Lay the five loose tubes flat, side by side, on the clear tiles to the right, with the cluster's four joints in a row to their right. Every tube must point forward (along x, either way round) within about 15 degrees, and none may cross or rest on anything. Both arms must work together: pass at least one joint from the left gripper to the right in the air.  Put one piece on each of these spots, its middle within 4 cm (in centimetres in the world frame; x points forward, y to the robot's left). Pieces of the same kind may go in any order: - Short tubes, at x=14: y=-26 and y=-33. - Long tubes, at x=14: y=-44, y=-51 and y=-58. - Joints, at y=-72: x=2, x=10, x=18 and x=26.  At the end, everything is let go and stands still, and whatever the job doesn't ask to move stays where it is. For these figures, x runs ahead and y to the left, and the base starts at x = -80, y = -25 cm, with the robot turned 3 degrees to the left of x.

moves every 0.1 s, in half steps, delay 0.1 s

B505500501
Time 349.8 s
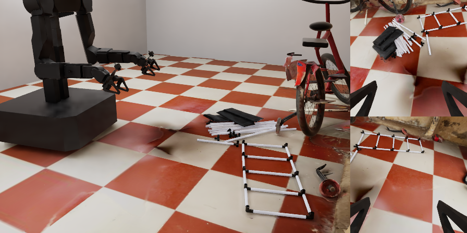C520 R437615650579554469471488405100e323592678 L474617781582555486472517405099e363592819

R499502496 L499496498 B510501500
R499502496 L499496498 B515502500
B519502499
B520502499
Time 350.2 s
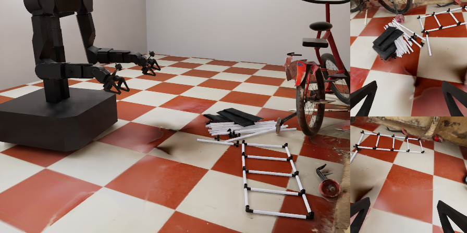C520 R440615650579554469471488405100e325592678 L476617781582555486472517405099e365592819

B520503499
B520503499
B520503499
B520503499
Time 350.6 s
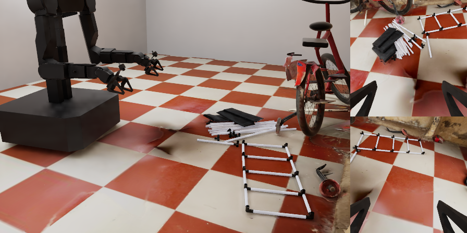C520 R444615649579554469471488405100e330592677 L481617780582555486472517405099e370592818

B520503499
B520503499
B520503499
B520502498
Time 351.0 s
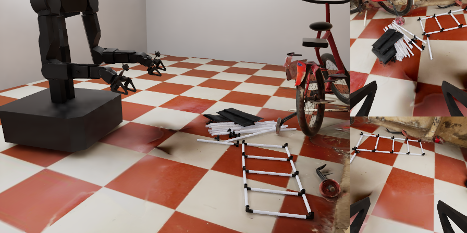C520 R449615648579554469471488405100e334592676 L486617778582555486472517405099e375592817

B520502498
B521502498
B521503499
B521503499
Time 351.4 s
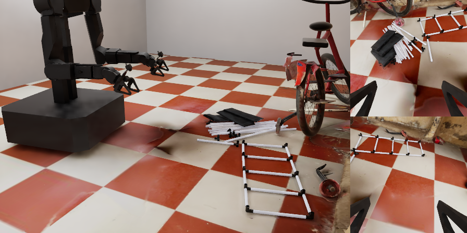C520 R453615646579553469471488405100e339592674 L491617777582555485472517406099e380592816

B520503499
B520503498
B520503498
B520503499
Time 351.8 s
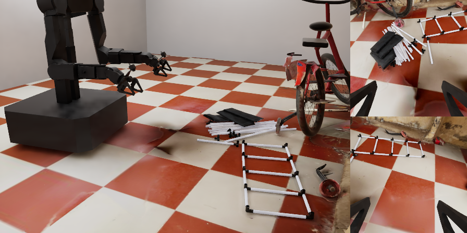C520 R458615645578553469471488405100e343592673 L495617775582555485472517406099e385592815

B520503499
B520503499
B520503498
B520503498
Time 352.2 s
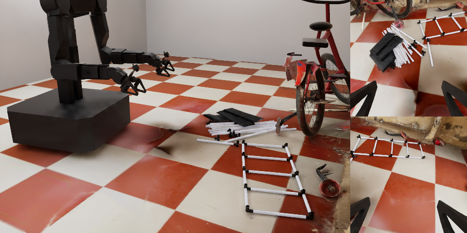C520 R463615644578553469470488405100e348592672 L500617774582555485471517406099e390592813

B520503498
B520503499
B520503499
B521503498
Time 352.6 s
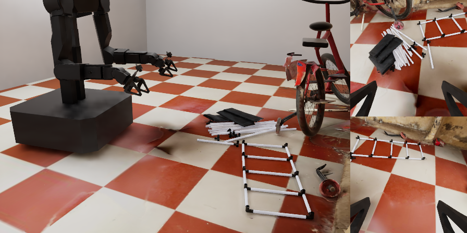C520 R467615642578553468470488405100e352592671 L505617773582555485471517406099e395592812

B521503499
B521502499
B520502498
B520502498
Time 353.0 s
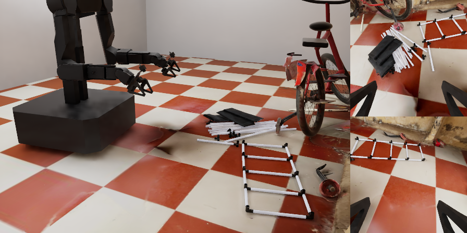C520 R472615641578553468470488405100e357592670 L510617771582555485471517406099e400592811

B520503498
B520503499
B520503499
B520503499
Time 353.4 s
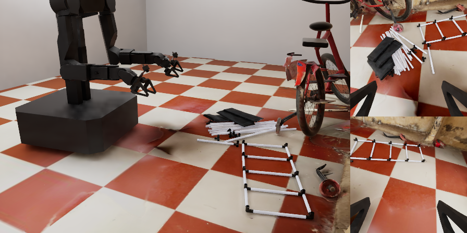C520 R476615639578553468470488406100e362592669 L515617769582555484471517406099e405592810

B520503498
B520503498
B520503498
B520503499
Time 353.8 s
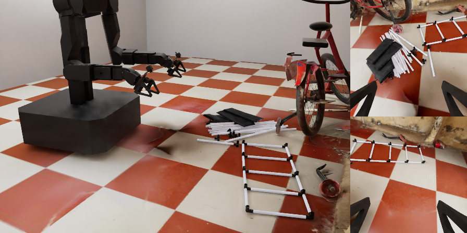C520 R480615638578553468469488406100e366592668 L519617768582555484470517406099e409592809

B520503499
B520503499
B520503499
B520503499
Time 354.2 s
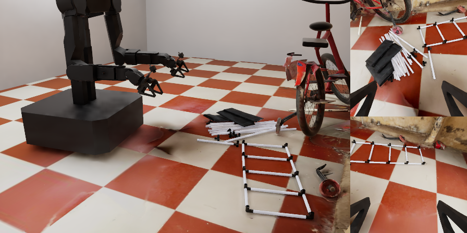C520 R485615637578553468469488406100e371592667 L524617766582555484470517406099e414592807

B520503498
B520503498
B521503498
B521502498
